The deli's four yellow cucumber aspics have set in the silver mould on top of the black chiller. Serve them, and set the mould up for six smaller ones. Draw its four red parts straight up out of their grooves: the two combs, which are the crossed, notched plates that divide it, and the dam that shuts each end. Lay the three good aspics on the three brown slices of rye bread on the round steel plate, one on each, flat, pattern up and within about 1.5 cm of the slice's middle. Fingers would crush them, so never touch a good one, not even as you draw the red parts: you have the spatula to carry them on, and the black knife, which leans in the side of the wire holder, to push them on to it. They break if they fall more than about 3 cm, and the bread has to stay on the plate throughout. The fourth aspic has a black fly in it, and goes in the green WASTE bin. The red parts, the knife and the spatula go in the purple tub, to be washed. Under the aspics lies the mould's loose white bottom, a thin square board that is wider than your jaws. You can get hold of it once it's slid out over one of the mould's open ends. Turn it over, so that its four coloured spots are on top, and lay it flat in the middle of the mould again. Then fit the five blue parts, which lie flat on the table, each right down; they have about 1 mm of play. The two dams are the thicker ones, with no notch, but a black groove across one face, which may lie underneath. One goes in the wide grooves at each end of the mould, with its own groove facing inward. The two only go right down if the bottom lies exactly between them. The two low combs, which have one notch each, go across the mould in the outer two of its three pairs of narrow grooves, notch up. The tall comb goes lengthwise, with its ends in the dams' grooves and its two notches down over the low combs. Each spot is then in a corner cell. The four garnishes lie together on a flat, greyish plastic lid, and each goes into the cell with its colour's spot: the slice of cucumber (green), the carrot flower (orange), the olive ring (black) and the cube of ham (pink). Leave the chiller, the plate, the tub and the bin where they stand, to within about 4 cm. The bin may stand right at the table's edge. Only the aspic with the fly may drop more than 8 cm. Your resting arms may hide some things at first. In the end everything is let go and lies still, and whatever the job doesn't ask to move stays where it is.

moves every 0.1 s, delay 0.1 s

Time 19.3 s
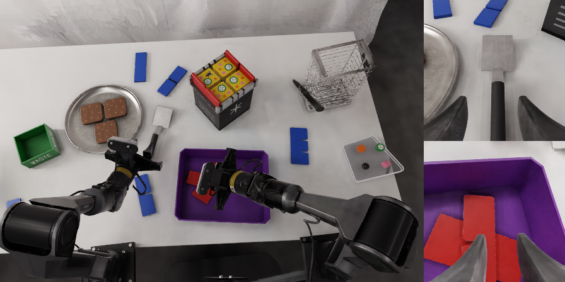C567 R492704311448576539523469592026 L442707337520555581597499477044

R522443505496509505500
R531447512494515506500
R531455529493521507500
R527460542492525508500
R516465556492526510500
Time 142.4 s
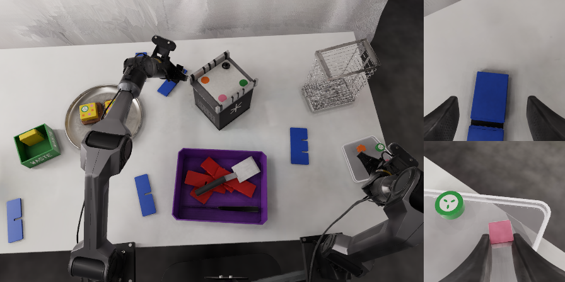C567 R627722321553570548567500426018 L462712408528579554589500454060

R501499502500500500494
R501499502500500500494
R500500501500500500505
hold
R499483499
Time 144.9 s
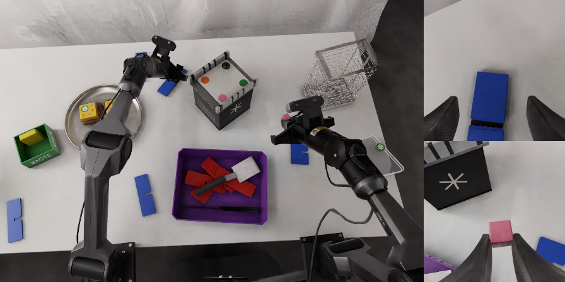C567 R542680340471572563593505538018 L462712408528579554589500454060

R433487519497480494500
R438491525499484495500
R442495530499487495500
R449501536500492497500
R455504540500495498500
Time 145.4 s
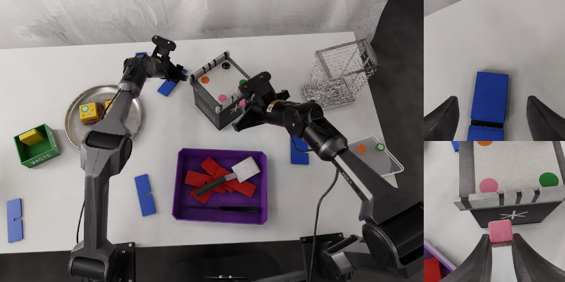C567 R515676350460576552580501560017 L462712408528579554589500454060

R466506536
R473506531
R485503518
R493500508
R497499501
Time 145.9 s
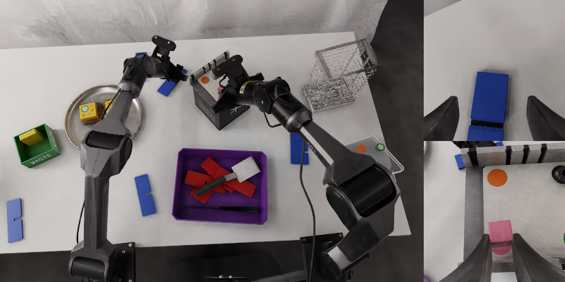C567 R503680363460577550578500562017 L462712408528579554589500454060

R498498499
R499498499
R499498499
R499498500
R499498500
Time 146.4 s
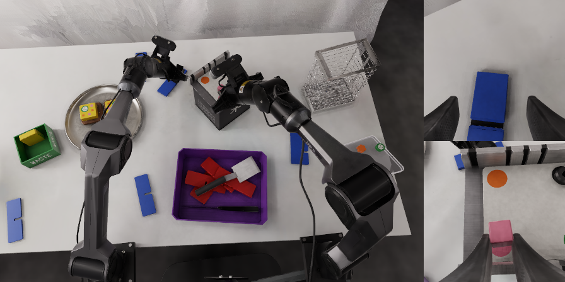C567 R503680363460577550578500562017 L462712408528579554589500454060

hold
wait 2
R497508504498500498500
R494517508495500497500
R494523508495500497500
R496525505496500497500
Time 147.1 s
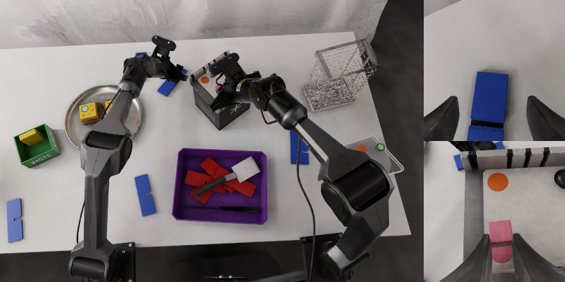C567 R501680364461578550578499562017 L462712408528579554589500454060

R499517502
R499508501
R499503501500500500514
R500502501500501501511
R500502501500501501505
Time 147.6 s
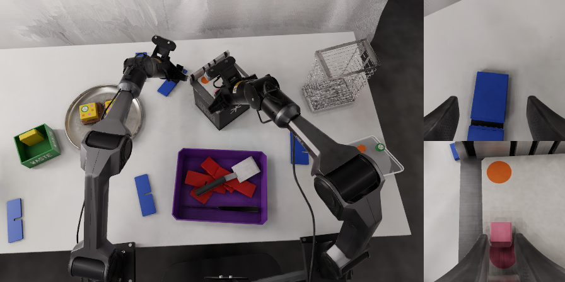C567 R501686365463581546578500563025 L462712408528579554589500454060

R500502501
R500502501
R500502501
R505488495503500502500
R509474489505500504500
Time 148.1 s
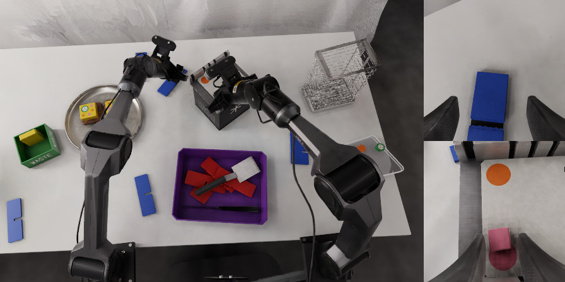C567 R501686365463580547578500562028 L462712408528579554589500454060

R520469474505500504500
R529468463504500503500
R539478456503502502500
R543486454502503501500
R550496460502507500513
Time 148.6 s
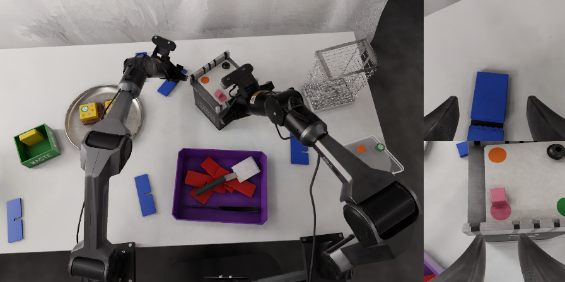C567 R510677353461577550579500562028 L462712408528579554589500454060

R556503466503510500513
R563512475504515500507
R568518481505519500500
R570522486506521500500
R571523488506523500500
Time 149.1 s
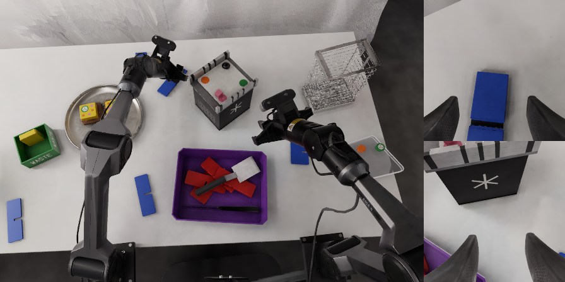C567 R535682340471575559588498547040 L462712408528579554589500454060

R570523489506523500500
R570523489506524500500
R570523488506525499500
R570523488505525499500
R569523488504526500500
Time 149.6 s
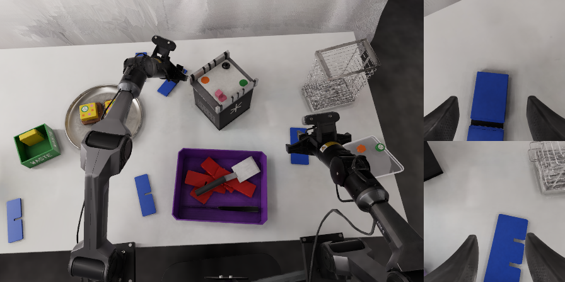C567 R563693336494572569599496514040 L462712408528579554589500454060

R568523488504525500500
R568525487503525501500
R568527486501525501500
R564526487501524502500
R560525488501522503500
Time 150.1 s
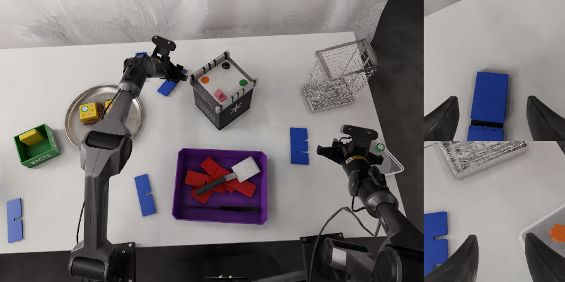C567 R592703332519569570597497476040 L462712408528579554589500454060

R549520490501518503500
R539517491501515503500
R522510494500508501500
R511505497500504500500
R505502499
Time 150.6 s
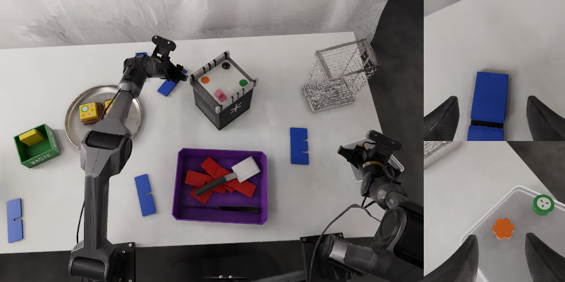C567 R608710329532570565590500456040 L462712408528579554589500454060

R503501499
R503501498
R503501498
R502501499
hold
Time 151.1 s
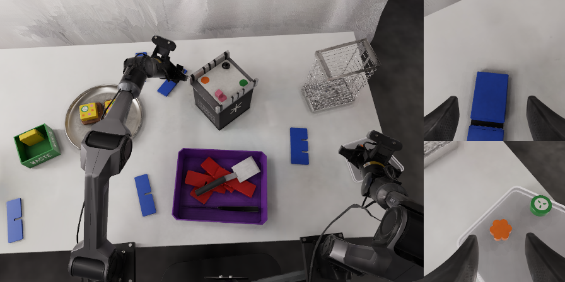C567 R609710329532569564590500455040 L462712408528579554589500454060

hold
hold
hold
R503509506
R506518512
R507522516
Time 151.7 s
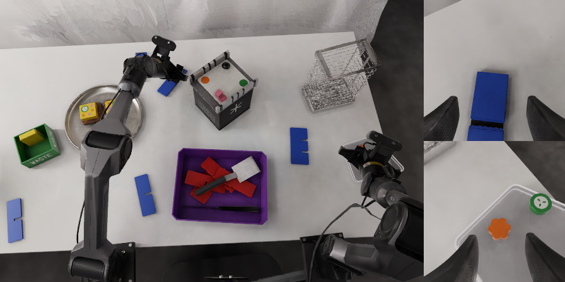C567 R609713329532570563589500455040 L462712408528579554589500454060

R508519518502499499500
R506516516
R505515514
R503508510
R502502508
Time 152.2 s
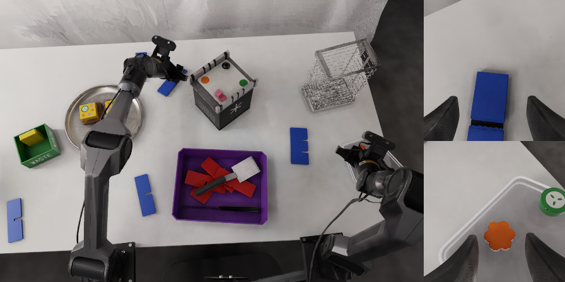C567 R611721333532571563589500455040 L462712408528579554589500454060

R500500504500499500477
R499501503499499500477
R499501502499499500488
R499501502499499500493
R499501501499499500493
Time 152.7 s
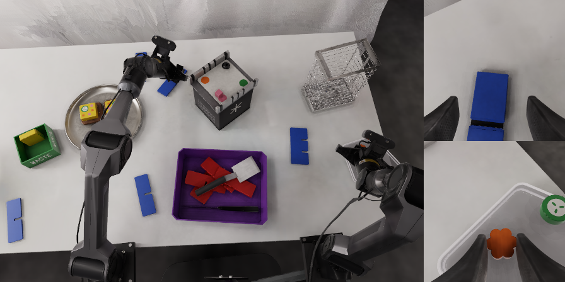C567 R612722335532569565589500455025 L462712408528579554589500454060

R499501500499499500493
hold
hold
R499483499
R499465499
R490451502500497500490
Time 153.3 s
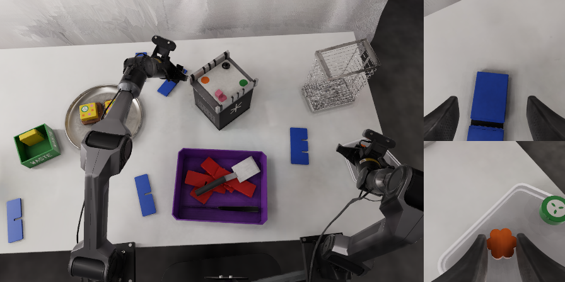C567 R612720334532570564590499456025 L462712408528579554589500454060

R482445505501494499490
R464453509501488498504
R451462512501484497500
R440470516501480497490
R435473517502477497490
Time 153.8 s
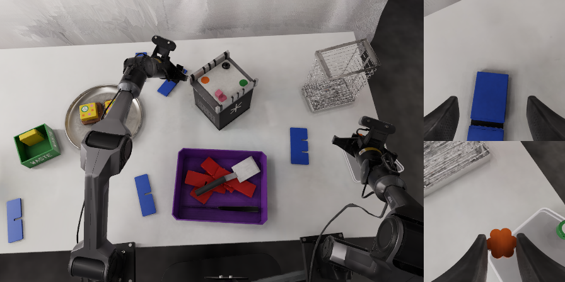C567 R602704337525570567594498466024 L462712408528579554589500454060

R433474518503477498504
R433474518503477499500
R434474518503478500490
R435474518502479500490
R435474517502479501504
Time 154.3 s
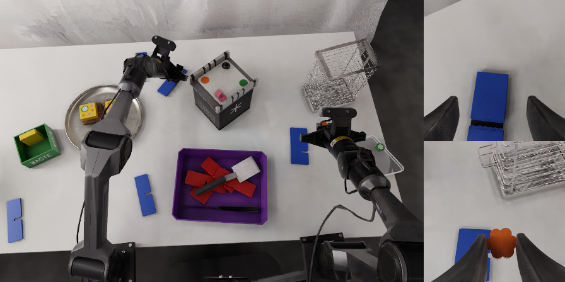C567 R572695343502570572600495503025 L462712408528579554589500454060

R435475517502480501500
R435477517501480501490
R435480517500481502490
R435480516500481502504
R435480516500482502500
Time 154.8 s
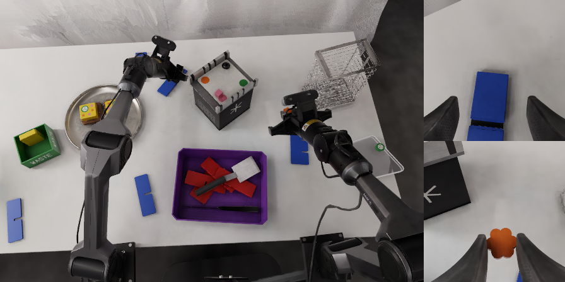C567 R545686350480569569595496532025 L462712408528579554589500454060

R435479516501483502490
R435479516501484502490
R437482519501485503490
R439484522501487503504
R443489528501489503500
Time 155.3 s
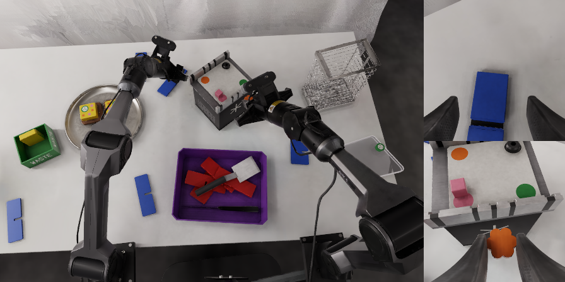C567 R517679356462568562584498554025 L462712408528579554589500454060

R446492533501492503490
R453497537501495502490
R459501539501497502490
R469502535501499502504
R477503530
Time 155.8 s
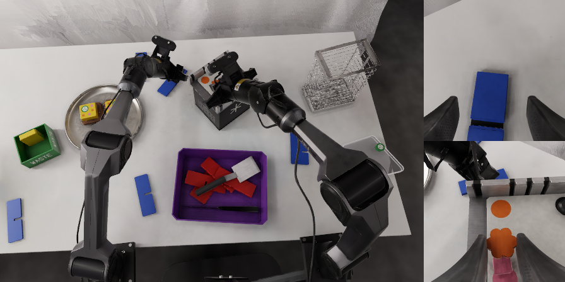C567 R496679370454567558578500563025 L462712408528579554589500454060

R488500518501501500490
R495497509
R500495503
R500493502502501501504
R500494502502501501490
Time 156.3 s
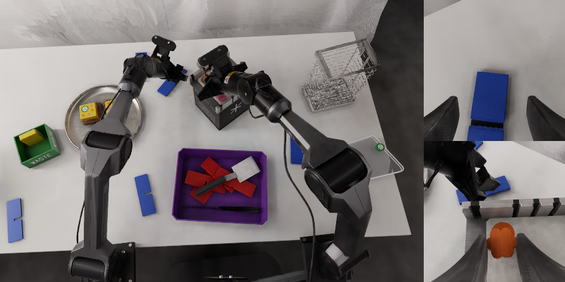C567 R492681376454568557578500563025 L462712408528579554589500454060

R500494502501501501493
R500494502502500501493
R500495502501500501493
R500497501
R500497500
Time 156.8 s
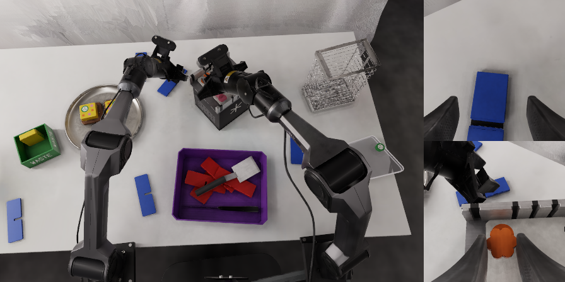C567 R492680376454568558578500562025 L462712408528579554589500454060

R499498500
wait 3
R497508505498500498490
R493517510495501496490
R494524509494501496490
R498532504493501496490
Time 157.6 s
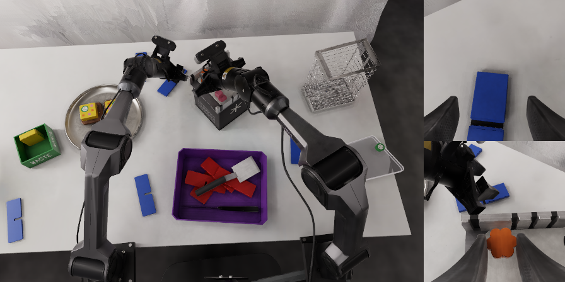C567 R490680379454567558578499562025 L462712408528579554589500454060

R501526500495500497504
R501517500497500497500
R501510499498500498514
R502509499498500498509
R502508499498500498505
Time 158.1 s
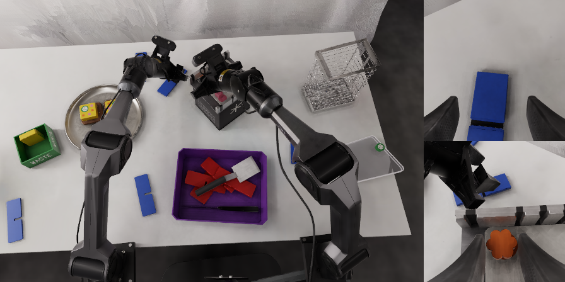C567 R489685379456570556578500562031 L462712408528579554589500454060

R502508499
R501508499
R501506499
R506489495502500501500
R510472490505501504500
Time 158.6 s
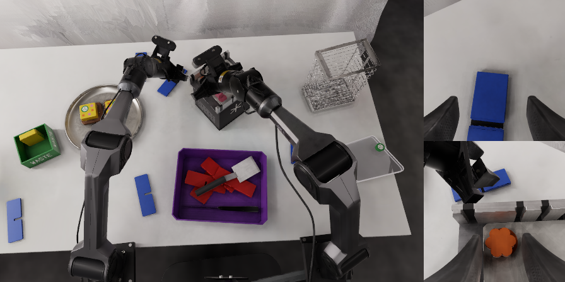C567 R490687379457572555578500562034 L462712408528579554589500454060

R519468476505500504500
R527468468506501504500
R535476461504501503500
R540484458503502502500
R547492460502505502508
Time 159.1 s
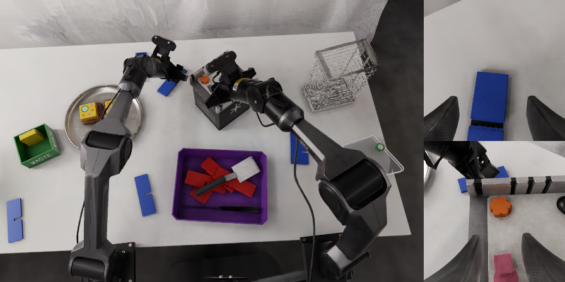C567 R499678367455569557578499563034 L462712408528579554589500454060

R553498464501508501508
R560505472501512500505
R565510477502515500500
R568514481502518500500
R570517484503519499500
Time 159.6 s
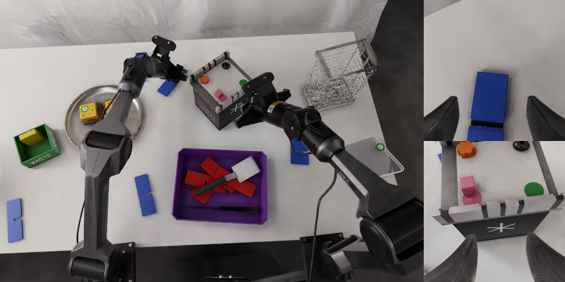C567 R521679353463570562585499552042 L462712408528579554589500454060

R570518485503520499500
R569518486503520499500
R569517485503520500500
R569517485503521500500
R569517484503521499500
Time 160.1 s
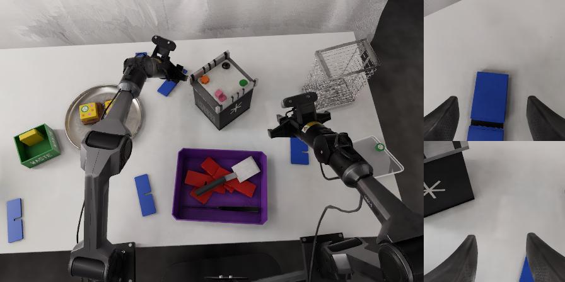C567 R549688347483570570596496527042 L462712408528579554589500454060

R568518484503522500500
R569518483503523500500
R570519483502524500500
R568518483502524500500
R565517483502523501500
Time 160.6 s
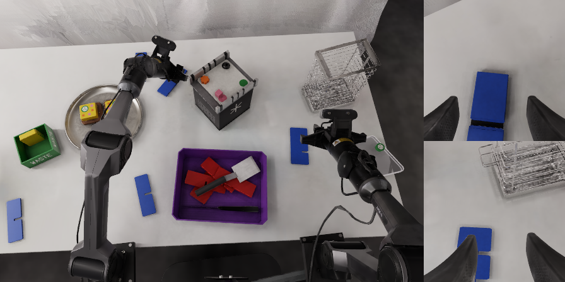C567 R577696341506569572600495496042 L462712408528579554589500454060

R563520483501522501500
R562522482500522502500
R562522482500522502500
R561522482500521502500
R556520483501519502500
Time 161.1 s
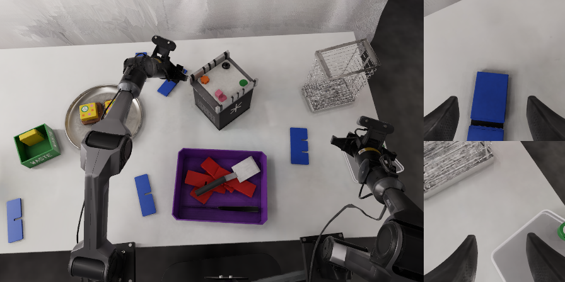C567 R601702336526569567595497467042 L462712408528579554589500454060

R552518484501518502500
R542514488502514501500
R535509492502511501500
R522504497503507500500
R512500499503504499500
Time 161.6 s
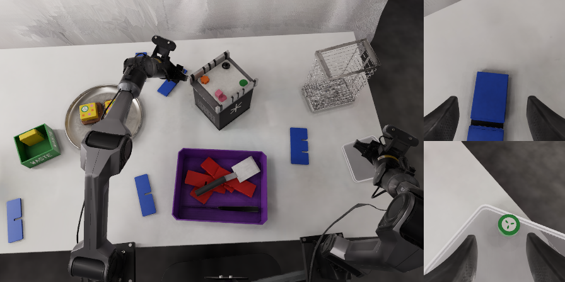C567 R620710331538571559585499447042 L462712408528579554589500454060

R506499500
R504498500
R503499499
R503500499
R503500499
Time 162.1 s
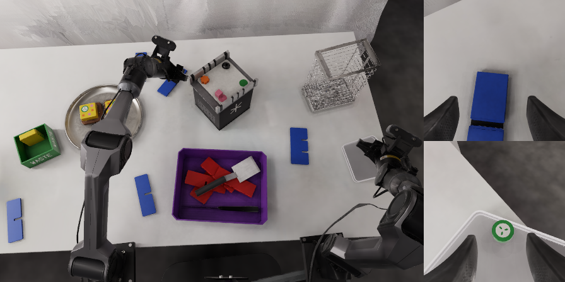C567 R623710331540570560583499445042 L462712408528579554589500454060

R501501498
hold
R499501499
R499502499
R499502499
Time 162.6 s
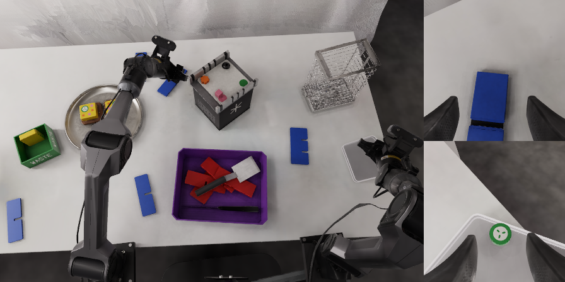C567 R623710331541569560583500444042 L462712408528579554589500454060

R499501499
hold
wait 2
R503510505
R507519509
R509523512
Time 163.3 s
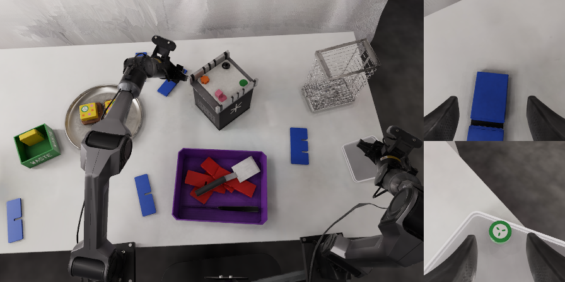C567 R623712331540570559583500444042 L462712408528579554589500454060

R510520514
R510515515
R509514514
R506507511
R504501509
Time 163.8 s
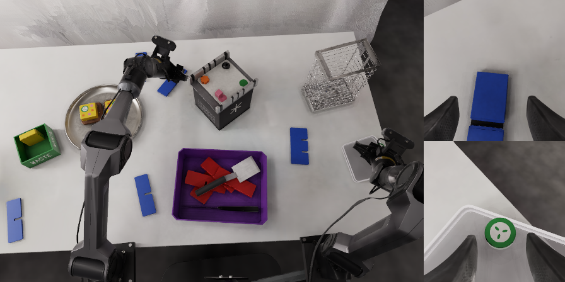C567 R626722334540570559583500444042 L462712408528579554589500454060

R501501504500499500477
R501501503499499500477
R500501503499499500488
R500501503499499500495
R499501502499499501495
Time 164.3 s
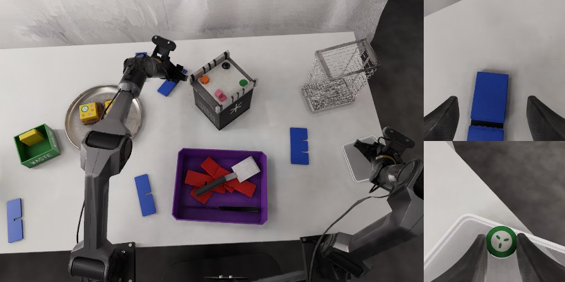C567 R627722335541569560582500443025 L462712408528579554589500454060

R499501501499499501495
R499501500500500501505
hold
R499485499
R499469499
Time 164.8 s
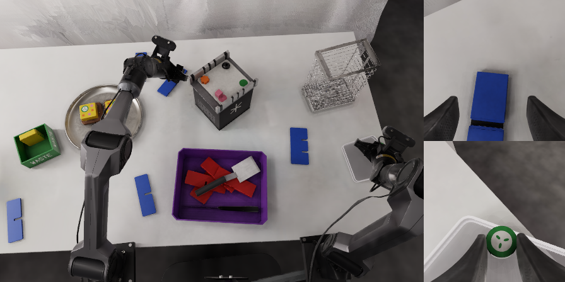C567 R627722336541569559583500444025 L462712408528579554589500454060

R493455501499497499500
R489445505500496498500
R475450509499491497500
R463457512498487497500
R450466515498482497500
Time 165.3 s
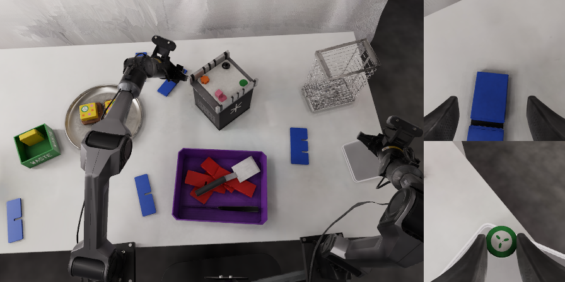C567 R621706336537572559586498449025 L462712408528579554589500454060

R442470518498479496500
R437471519498476497500
R435471520498475497500
R434470520499474498500
R433471520499474500500
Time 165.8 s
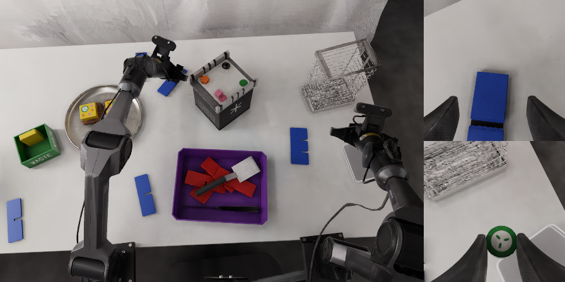C567 R596697342519575564598492480025 L462712408528579554589500454060

R433471520499474501500
R433471519499474501500
R432470519500474502500 L488500486495503503500
R432471519500474502500 L476501472491506506500
R432474519499474503500 L467501461487508508500
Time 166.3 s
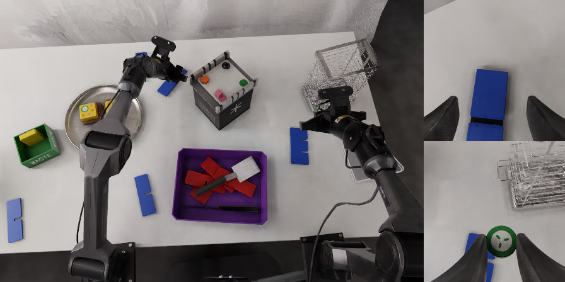C567 R568687349494577564598492518025 L461712406528581552588500452060

R432476518499474503500 L463501459486509509500
R433478520499475504500 L475513471489507507500
R434479522500476504500 L488524484492505505500
R438484529500481504500 L498533496495503503500
R441489534501484504500 L503538501496502502500
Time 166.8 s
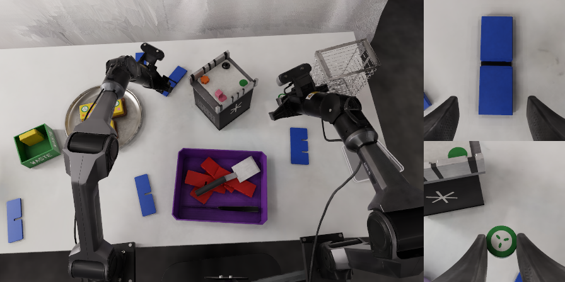C567 R541679357470578555586497552025 L451713395525589539584500446060

R449495539501490503500 L504534502498502501500
R454499542501494503500 L504525504
R465501538501498502500 L504517504
R474501532 L504516504
R486499519 L504512502
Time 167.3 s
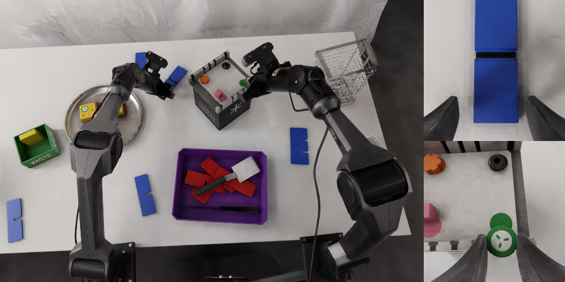C567 R521680372460578549578500563025 L451724395525590536583499444060

R494496510 L504508501
R499494504 L503504501
R500493503 L503503501
R500494502 L503503501
R500494502 L503503501
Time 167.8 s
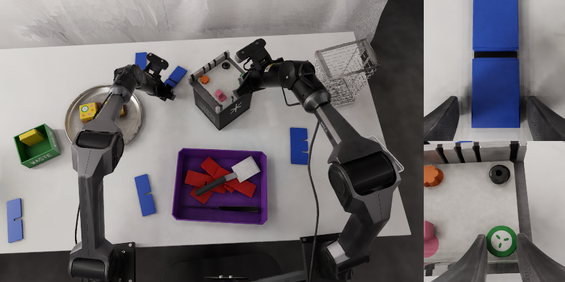C567 R518681375461578549578499563025 L452726395525590536583499444060

R500495502 L502502500
R500495502
R500496501
R500496501
R500497501
R500497501
R500497501
R500497501
R500498501
R500498501
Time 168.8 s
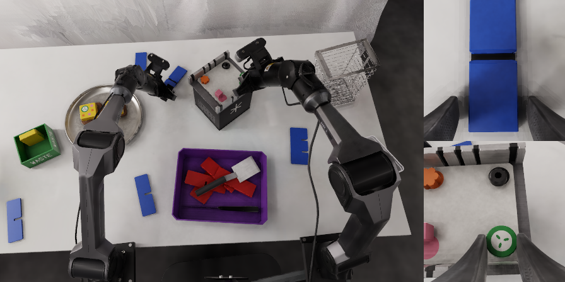C567 R518681375461578550578500562025 L452726396525590536583499444060

hold
hold
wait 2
R497508504498500498500 L500500500500500500460
R495516509495500497500 L500500500500500500460
R495523508495500497500 L500500500500500500460
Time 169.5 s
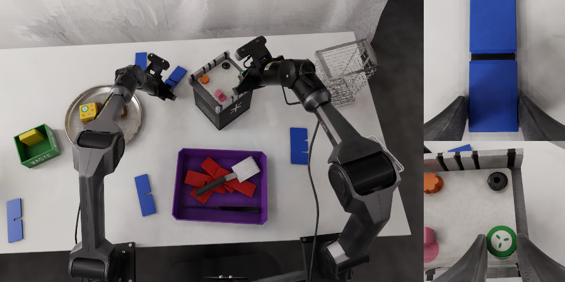C567 R518679377461577551579499562025 L452726396525590536583499444044

R497530503493499497500 L500500500500500500460
R498526498494499497500 L500500500500500500460
R499517497496499498500 L500500500500500500460
R499511497497499499514 L498484498
R500509497497499499511 L497468497
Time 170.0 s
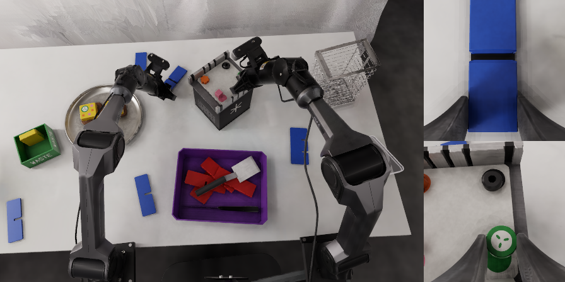C567 R517685379463579549579499562027 L452726396525590536583499444042

R504496493500499501506 L498451491501501500490
R508483488502499503500 L499438487503502500490
R516478475503499503500 L502430481505504499490
R525477467503500503500 L504431475506505498490
R529485463 L507433470507508498490
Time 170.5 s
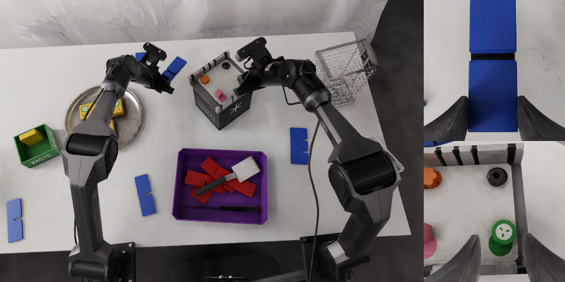C567 R520679374461577550578499563036 L453707392527588538581500441042

R529492462500500500500 L511434468509509497490
R525496462502499497491 L516436466510512496490
R522497462505497494491 L520437464511514496490
R518497463509494490495 L531444460512519495490
R516497465513492486500 L539451457512522494490
